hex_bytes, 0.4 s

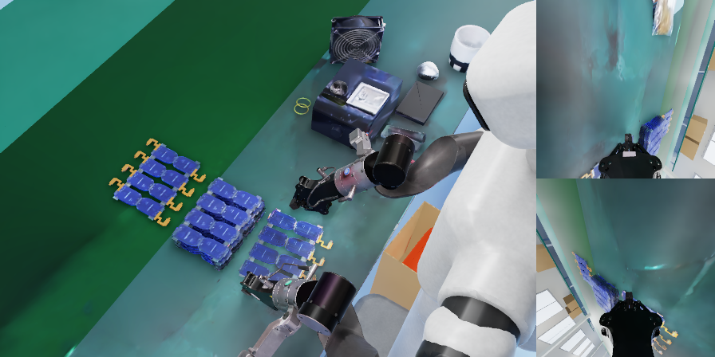R 51 1018 655, -65 75 14, 67 65 -36, 0. L -42 1019 465, -50 76 42, -70 -64 31, 0. Camera 1040, 0 82 58, 100 1 0

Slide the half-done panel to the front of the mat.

7FE8A97E48018237E0FFF7C27437DA7ED84A7CCFFF
